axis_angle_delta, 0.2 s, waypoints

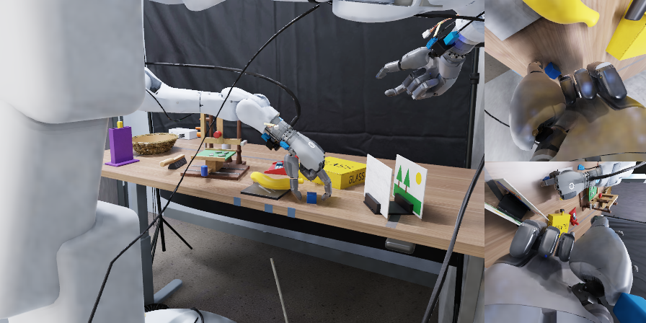R 407 -466 312, -8 91 -41, -69 25 68, 51, tips -50 -136 238, -49 -196 237, -20 -146 137, 1 -147 132, 19 -153 122. L 355 -311 18, 2 -4 -100, 36 -93 4, 51, tips -39 141 235, -39 202 236, -8 146 136, 12 148 131, 31 154 121. Camera -554 -615 336, 85 48 -23, 50 -87 1

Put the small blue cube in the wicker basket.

right position: 0.0 0.0 0.0; rotation: -0.04 0.83 0.55 0.1; gripper: 5.0; index: 0.0 0.0 0.0
left position: 0.0 0.1 -0.5; rotation: 0.11 -0.02 0.99 0.5; gripper: 1.0; thumb: 0.6 1.2 -0.3; index: 0.6 -1.6 -0.3
